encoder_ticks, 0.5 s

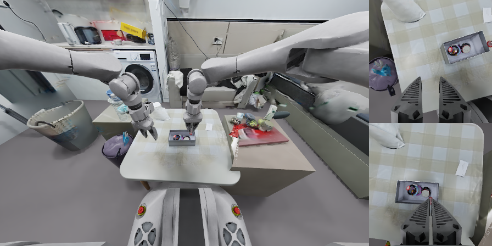R joints 57 -22 -119 -89 175 -28 -61, 516 -18 126, 14 1 -99, 8 -100 0, 5. L joints -73 53 136 -108 -148 50 41, 463 228 126, 12 -3 -99, -29 -96 -1, 59. Base. Camera 45 24 603, 75 0 -66, 0 -100 0
2699,1799,700,1034,4043,1728,1355,5,1212,2656,3598,822,364,2622,2511,59,0,0,2048

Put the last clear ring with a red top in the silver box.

2633,1918,751,1255,4043,1633,1330,1,1212,2656,3598,822,364,2622,2511,60,0,0,2048
